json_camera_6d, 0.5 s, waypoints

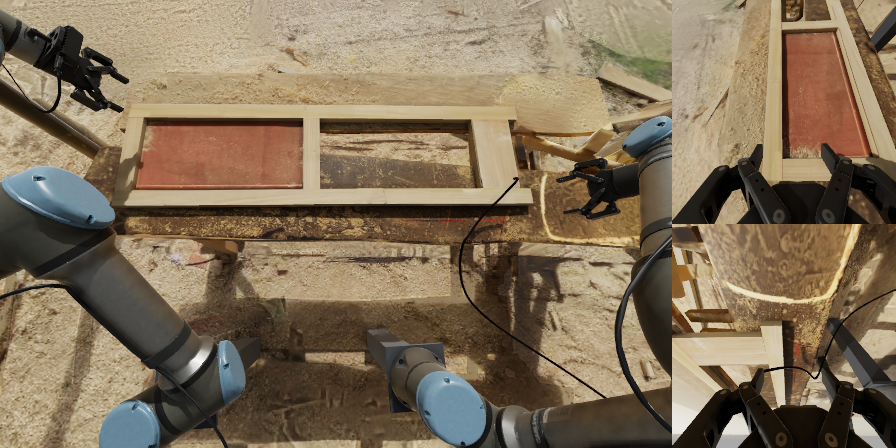R 612 -73 760, -53 20 82, 1 97 -23, 87. L -587 -355 777, 46 20 86, 1 97 -24, 87. Camera 834, 3 -24 -97
{"right": {"position": [0.612, -0.073, 0.760], "rotation": [0.846, 0.114, 0.521, 0.013, 0.972, -0.234], "gripper": 0.087}, "left": {"position": [-0.587, -0.355, 0.777], "rotation": [0.886, -0.122, -0.447, 0.014, 0.971, -0.238], "gripper": 0.087}}

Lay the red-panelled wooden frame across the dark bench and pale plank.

{"right": {"position": [0.612, -0.072, 0.760], "rotation": [0.846, 0.113, 0.522, 0.014, 0.973, -0.232], "gripper": 0.088}, "left": {"position": [-0.587, -0.354, 0.779], "rotation": [0.883, -0.122, -0.453, 0.012, 0.971, -0.238], "gripper": 0.088}}
